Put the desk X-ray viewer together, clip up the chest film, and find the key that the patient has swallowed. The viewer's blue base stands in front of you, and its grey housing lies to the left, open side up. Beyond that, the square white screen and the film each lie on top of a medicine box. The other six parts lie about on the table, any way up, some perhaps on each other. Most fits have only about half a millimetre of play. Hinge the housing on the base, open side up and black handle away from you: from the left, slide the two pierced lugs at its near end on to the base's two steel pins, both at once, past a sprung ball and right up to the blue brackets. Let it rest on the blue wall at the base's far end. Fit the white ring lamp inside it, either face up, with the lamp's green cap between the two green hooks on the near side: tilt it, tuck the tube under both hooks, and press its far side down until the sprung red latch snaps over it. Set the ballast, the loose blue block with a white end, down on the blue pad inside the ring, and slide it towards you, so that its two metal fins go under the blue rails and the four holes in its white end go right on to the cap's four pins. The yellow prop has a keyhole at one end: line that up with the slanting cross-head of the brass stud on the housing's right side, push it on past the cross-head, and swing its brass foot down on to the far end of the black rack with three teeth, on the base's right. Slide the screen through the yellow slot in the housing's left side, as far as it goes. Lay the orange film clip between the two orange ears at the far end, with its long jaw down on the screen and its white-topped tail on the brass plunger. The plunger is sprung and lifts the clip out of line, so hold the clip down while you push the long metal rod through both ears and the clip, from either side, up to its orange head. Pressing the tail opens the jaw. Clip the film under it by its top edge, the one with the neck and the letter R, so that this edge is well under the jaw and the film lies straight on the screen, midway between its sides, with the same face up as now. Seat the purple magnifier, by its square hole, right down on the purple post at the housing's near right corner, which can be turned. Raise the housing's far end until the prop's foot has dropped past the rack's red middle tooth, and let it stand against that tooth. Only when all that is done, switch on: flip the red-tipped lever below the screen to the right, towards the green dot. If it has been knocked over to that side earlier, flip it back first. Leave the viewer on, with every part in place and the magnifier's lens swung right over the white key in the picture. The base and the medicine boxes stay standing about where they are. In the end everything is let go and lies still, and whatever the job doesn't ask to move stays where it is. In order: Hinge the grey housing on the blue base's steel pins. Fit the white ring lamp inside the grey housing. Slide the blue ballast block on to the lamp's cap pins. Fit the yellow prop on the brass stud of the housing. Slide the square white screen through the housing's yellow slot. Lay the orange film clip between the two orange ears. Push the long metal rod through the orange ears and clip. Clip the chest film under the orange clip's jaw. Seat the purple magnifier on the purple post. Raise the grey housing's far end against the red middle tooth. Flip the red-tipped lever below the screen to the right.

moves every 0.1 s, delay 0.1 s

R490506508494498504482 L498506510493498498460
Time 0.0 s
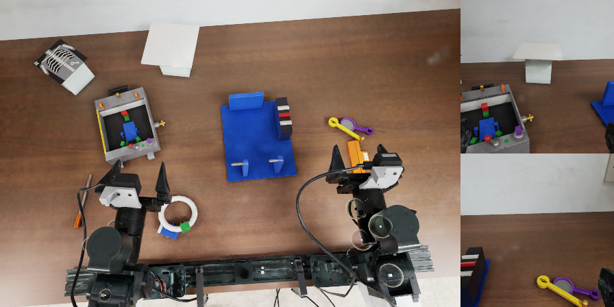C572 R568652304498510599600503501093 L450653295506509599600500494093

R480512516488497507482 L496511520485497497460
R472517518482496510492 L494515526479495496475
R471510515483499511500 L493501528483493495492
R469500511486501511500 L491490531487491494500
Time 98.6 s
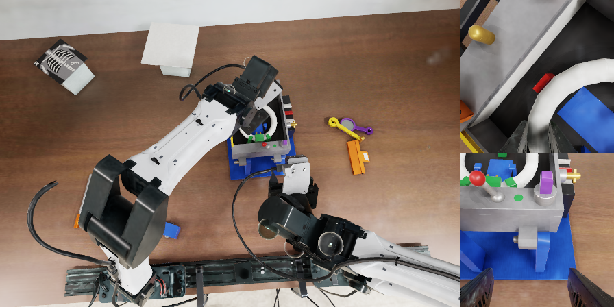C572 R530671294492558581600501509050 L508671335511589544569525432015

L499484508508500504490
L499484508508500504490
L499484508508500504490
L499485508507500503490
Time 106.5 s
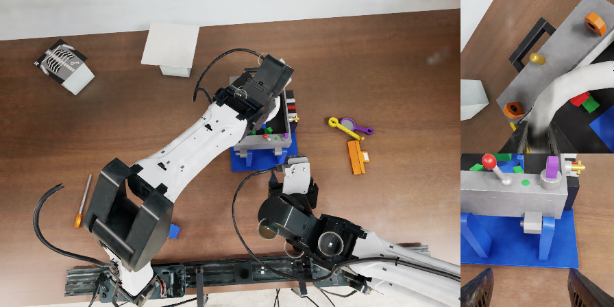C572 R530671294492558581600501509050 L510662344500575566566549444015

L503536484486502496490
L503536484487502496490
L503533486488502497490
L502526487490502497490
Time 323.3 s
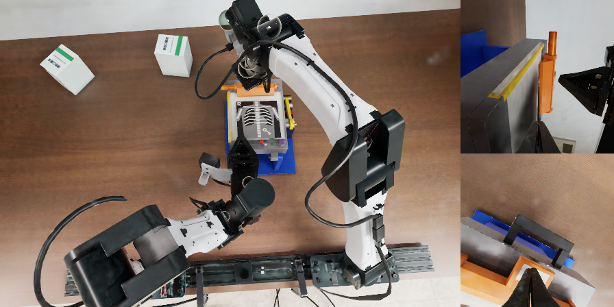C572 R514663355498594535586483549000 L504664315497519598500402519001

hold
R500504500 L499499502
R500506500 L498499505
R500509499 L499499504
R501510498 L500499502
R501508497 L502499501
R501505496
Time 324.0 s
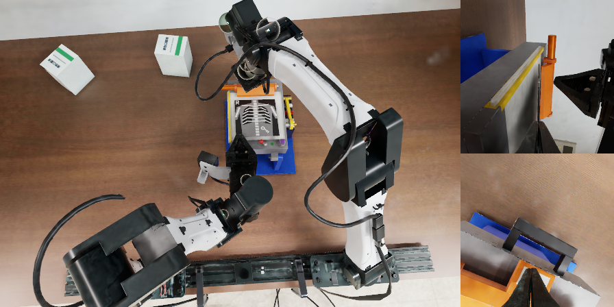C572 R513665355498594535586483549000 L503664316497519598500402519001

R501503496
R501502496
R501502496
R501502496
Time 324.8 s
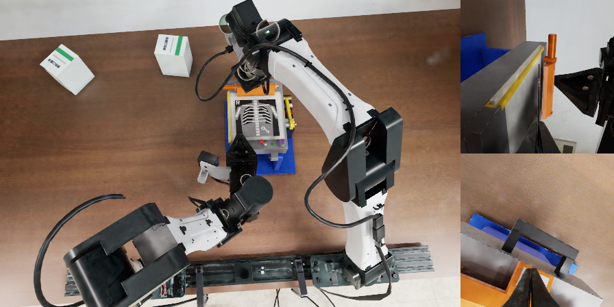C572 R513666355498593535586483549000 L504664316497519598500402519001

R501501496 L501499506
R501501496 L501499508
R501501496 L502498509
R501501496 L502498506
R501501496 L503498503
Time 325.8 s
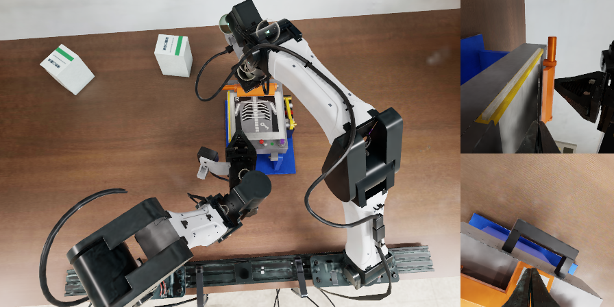C572 R513666355498593535586483548000 L503664318497519598500402519001

R501501496
R501501496
R501501496
R501501496
R501501496 L500500503
R501501496 L500501506
R501501496 L500501505
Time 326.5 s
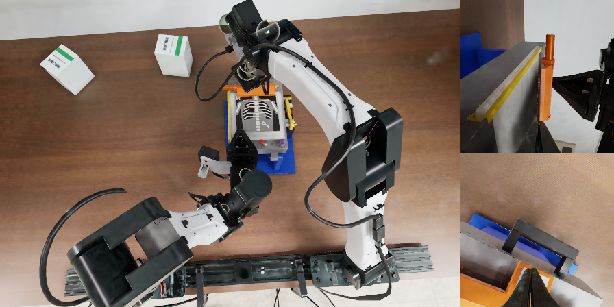C572 R513666355498593535586483548000 L504664319497519598500402519001

R501501496 L499501506
R501501496 L500499507
R501501496 L500499506
R501501496 L500499503
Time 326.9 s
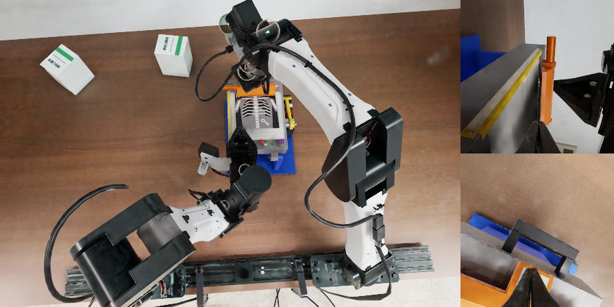C572 R513666355498593535586483548000 L504664321497519598500402519001

R501501496
R501501496
R501501496
R501501496
R501501496
R501501496
R501501496
R500497500
R498493504500500500500
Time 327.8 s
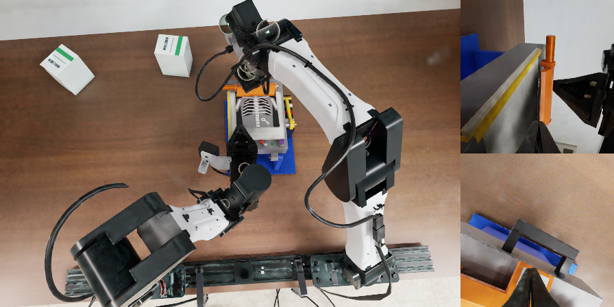C572 R513666355498593535586483548000 L504664322497519598500402519001

R498487505
R497486506
R497481507
R496476508503500502500
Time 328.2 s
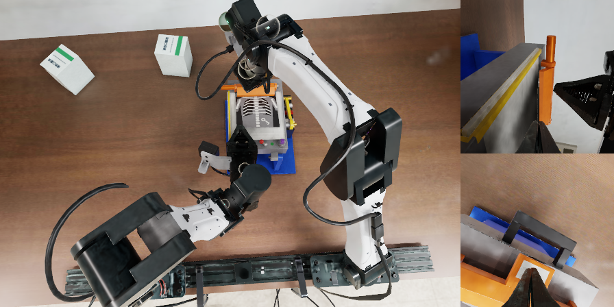C572 R514664354500595532586483549000 L504664322497519598500402519001

R496479506504500503500 L499500501500500500514
R497484504504500502500 L499500501500500500508
R498488503503500502500 L497499490500499500500
R498488503503500502500 L495497481500499499500
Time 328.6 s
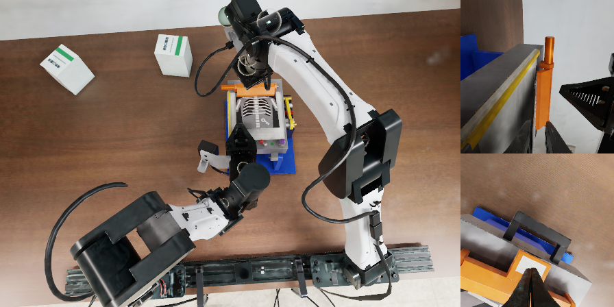C572 R514662354500595532586484549000 L503664322497519598499402519010

R498488503503500502500 L494497480
R498488503503500502500 L493495478
R498488503503500502500 L495495478501497499500
R498488503503500502500 L495496481500497499500
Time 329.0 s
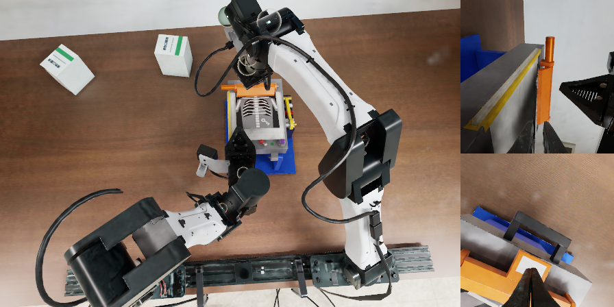C572 R514662354499595532586484549000 L503664319497519598500402519008

R498488503503500502500 L494497482500497499500
R498489503503500501500 L492497482500497499500
R498489503503500501500 L493497481
R499490503503500501500 L493498484
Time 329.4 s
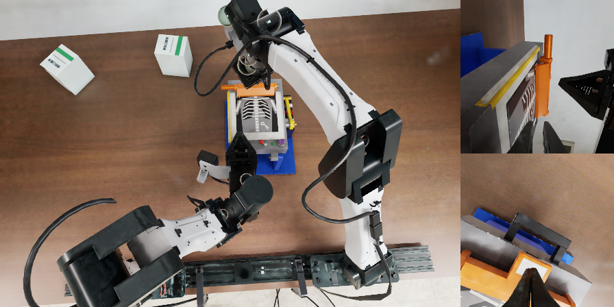C572 R513661355499594533586484549000 L503663315497519598500402519008

R499494501 L496499490
R500495500 L498501494500499500500
R500495500 L500502497
R500496500 L501502497
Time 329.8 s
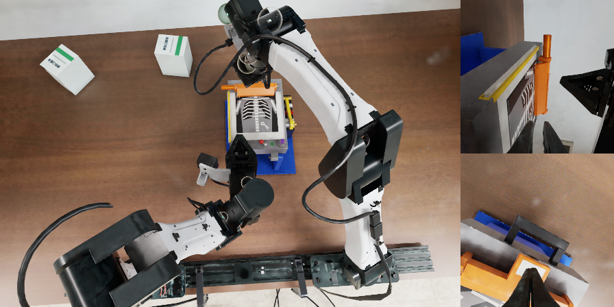C572 R513660355498594534586484549000 L503662314496519598499402519008

L501502497
L501502497
L501502497
L502502497
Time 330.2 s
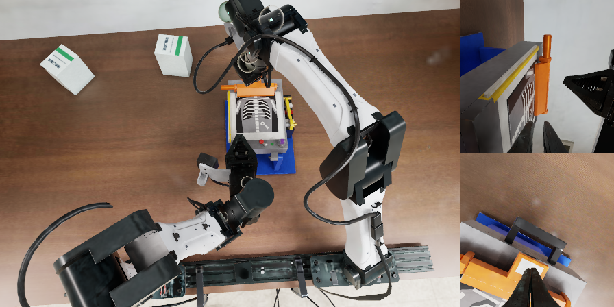C572 R513658355498594535586484548000 L503662314496519598499402519008

L501502497
L501501497
hold
hold
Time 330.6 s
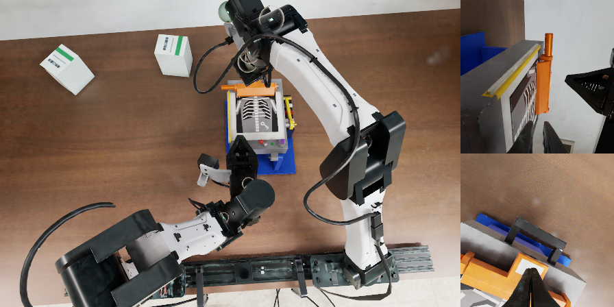C572 R513658355498594535586484548000 L504663314497519598500402519008

hold
hold
hold
hold
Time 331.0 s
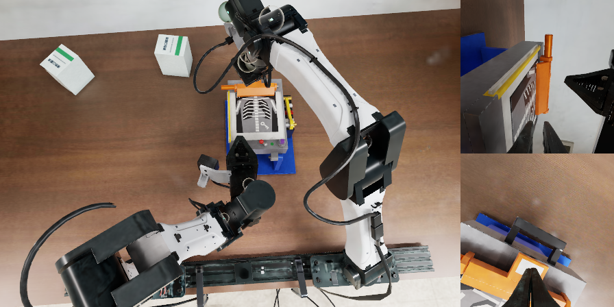C572 R513658355498594535586484548000 L504662313496519598499402519008

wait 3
R514496496498497497540 L498492500499501501500
R527490492496494495540 L496483500
R538484489495491493540 L496471500500502499500
R542480490496489494525 L492466500499504498500
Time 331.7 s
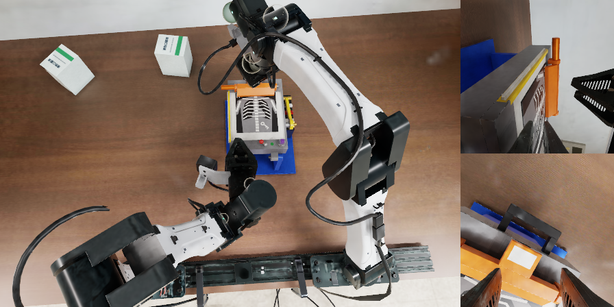C572 R518658353500595532584483551045 L502663313495522597505403523008

R541481490495487494516 L487472500497506501500
R540485488494486494500 L483477500495507502500
R539490488494485494500 L480484499493508504500
R539492488493485495500 L479488498492510506500
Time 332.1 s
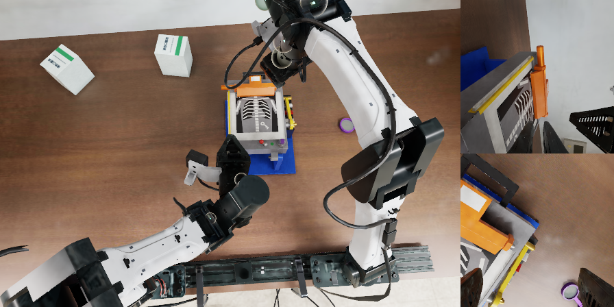C572 R532651350504596527579480559065 L497656311497527596510404528008

R540493486493485495500 L478491497492511507500
R540497487493485496500 L477494496491512508500
R540500486492484496500 L477497494490512509500
R540503486492484497500 L478498494490513509500
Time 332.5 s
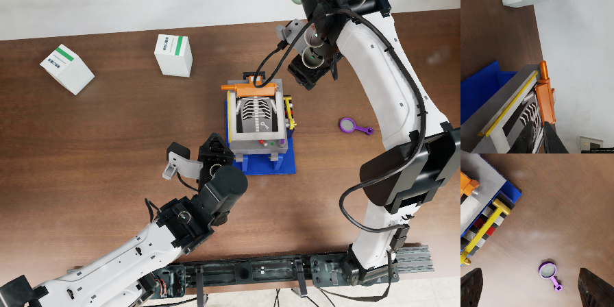C572 R547649347507597522571480568065 L488653311500537593520409537008

R539508486492484498500 L480497494491513509500
R538511485492484498500 L481494495491514508500
R537512486492484499500 L481491496491514508500
R535515488493484500500 L483486497492514507500
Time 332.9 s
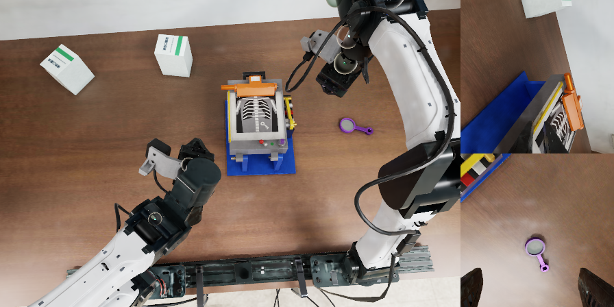C572 R560651343508599515563483576065 L480655308501549587531417546008

R535517489494484501500 L485483498494515507500
R534519489494485501500 L485484497494515507500
R533521489494485501500 L483485497494515508500
R532523489494485502500 L483485497494515508500
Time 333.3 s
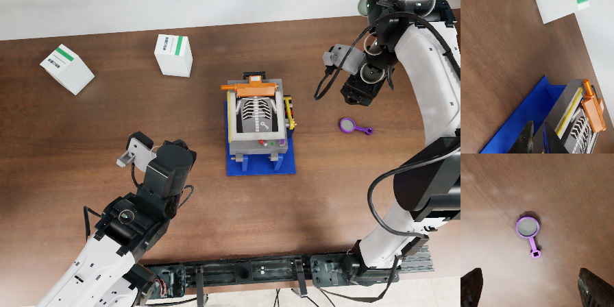C572 R574657339507599509553489584065 L470653306503561579545429554007

R531524488494485502500 L483484497494515508500
R530525488494485503500 L483484497494515508500
R530526489495486503500 L483484497494515508500
R529527490495486504500 L482485497495516508500
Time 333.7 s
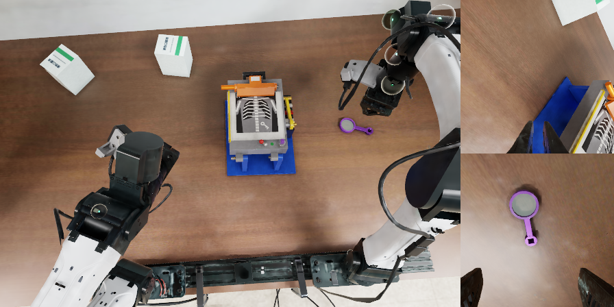C572 R586665336506600504544493589065 L461652304502571570556441558007

R527532489494487504500 L479486497493516509500
R524537490494487504500 L476487497492517510500
R516535491494489504500 L483488499494516508500
R508542493493491504500 L480487499494517510500
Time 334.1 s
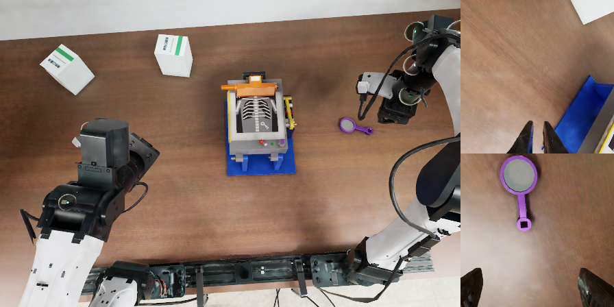C572 R597671333505600504536494593065 L451650302501579561566454559007

R502548495494493504500 L475488497491518511500
R498542494493496505500 L467486497490518513500
R497530492493497505500 L466486498491520514500
R498519495495498504500 L468486499492520514500
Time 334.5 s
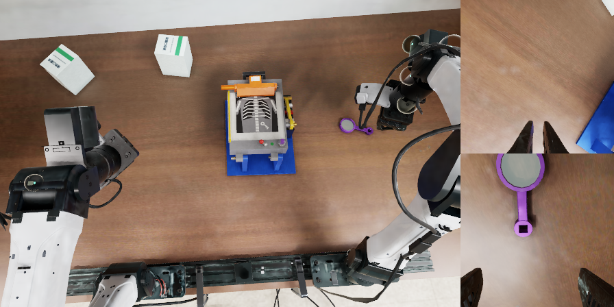C572 R598679333504600503531496595065 L442648300498587549575469558007

R498516496495498503500 L472488499493519512500
R498515495495499503500 L476489500494516510500
R498515496495499503500 L485491500497512507500
R498513496496499503500 L487492501498510506500
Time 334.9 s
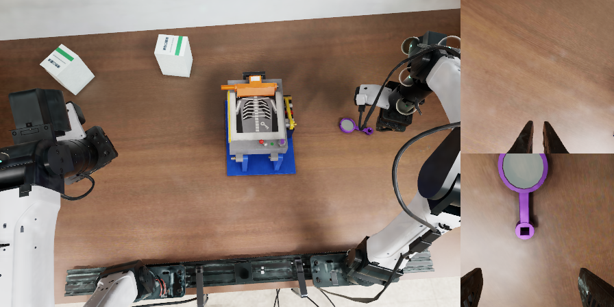C572 R598681333504600502531497595065 L432646298493592538586486549007

R498509497497499502500 L486493499498508506500
R499503499 L484493500498507506500
L485494499498506505500
L486493499499505505500
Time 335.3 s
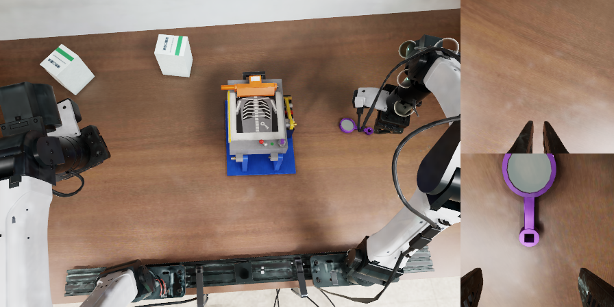C572 R598684332501600499530500595065 L428645298492594534591492542007

L487494499499504505500
L487494499499504505500
L487494500499504504500
L490495500500503503500
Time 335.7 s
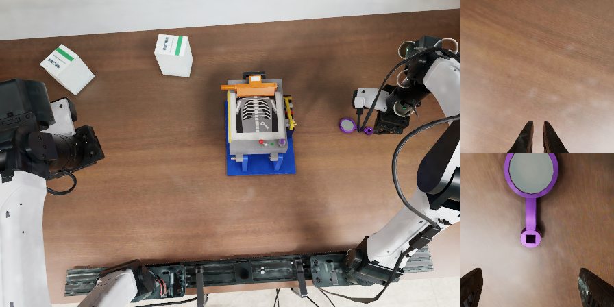C572 R598684332501600499530501596065 L426644297490594532592497539007

L493495500501502503500
L495495500
L495495500
L496495500
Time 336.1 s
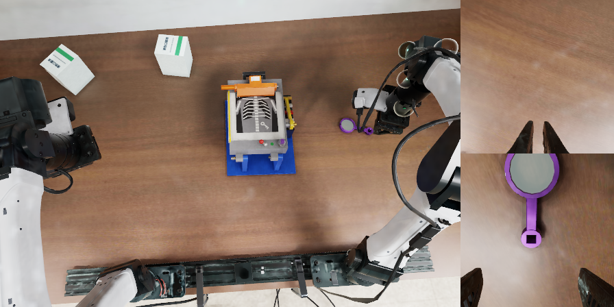C572 R598684332501600499530501596065 L424644297488594531593499537007

L496496500
L497496500
L498496501
L499496501
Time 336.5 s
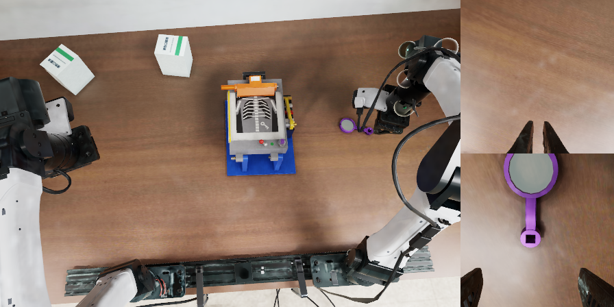C572 R598684332501600499530501596065 L424644297488594531593500537007

L499497500
hold
hold
hold
